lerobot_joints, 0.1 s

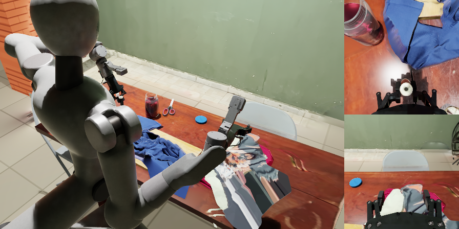R joints -5 9 34 -125 -3 49 52, 461 -325 239, 92 26 -30, 27 -96 -1, 70. L joints -98 77 118 -92 -37 7 -62, 372 320 96, 8 -50 -87, -99 -15 0, 19. Camera -295 -740 891, 57 57 -59, 71 -70 0
{"right_j1.pos": -4.5, "right_j2.pos": 9.0, "right_j3.pos": 34.0, "right_j4.pos": -125.1, "right_j5.pos": -3.1, "right_j6.pos": 48.7, "right_j7.pos": 52.4, "right_grip.pos": 100, "left_j1.pos": -98.1, "left_j2.pos": 77.2, "left_j3.pos": 118.1, "left_j4.pos": -92.4, "left_j5.pos": -37.1, "left_j6.pos": 7.1, "left_j7.pos": -61.5, "left_grip.pos": 27}

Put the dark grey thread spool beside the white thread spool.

{"right_j1.pos": -4.5, "right_j2.pos": 9.0, "right_j3.pos": 34.0, "right_j4.pos": -125.1, "right_j5.pos": -3.1, "right_j6.pos": 48.7, "right_j7.pos": 52.4, "right_grip.pos": 100, "left_j1.pos": -96.6, "left_j2.pos": 81.7, "left_j3.pos": 119.4, "left_j4.pos": -87.5, "left_j5.pos": -37.0, "left_j6.pos": 3.1, "left_j7.pos": -61.4, "left_grip.pos": 0}
